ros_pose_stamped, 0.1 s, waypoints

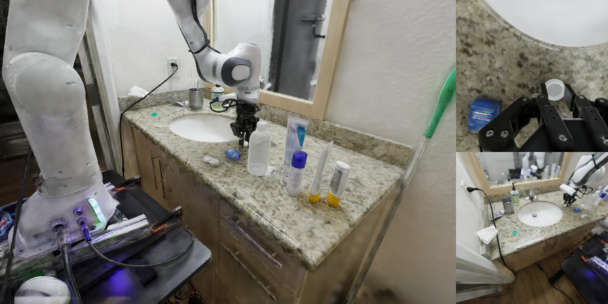R 556 -81 14, 0 0 -100, 100 -9 0, 29. Camera -94 -581 380, 66 60 -45, 68 -73 2
pose: {position: {x: 0.5561, y: -0.0811, z: 0.0143}, orientation: {x: 0.737, y: 0.676, z: 0.001, w: 0.002}}
gripper: {position: 0.0291}

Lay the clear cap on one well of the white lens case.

pose: {position: {x: 0.5541, y: -0.0814, z: 0.0336}, orientation: {x: 0.736, y: 0.677, z: 0.003, w: 0.000}}
gripper: {position: 0.0002}
